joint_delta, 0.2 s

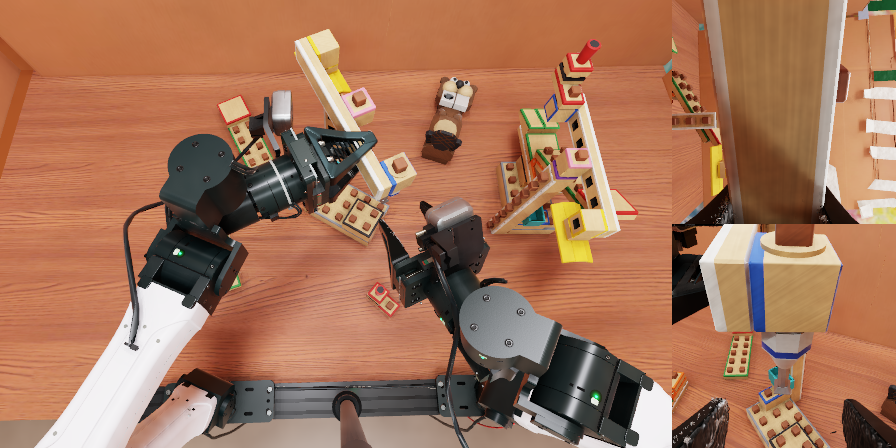R joints 60 47 55 -26 35 10, 223 -57 349, 89 38 -26, 40 -92 1, 51. L joints -24 69 61 6 41 -86, 299 -5 397, 43 -90 -2, -4 -4 100, 31. Camera 60 34 796, 34 -1 -94, -3 -100 0

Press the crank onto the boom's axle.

R488503492435444480501 L457481411593377476469
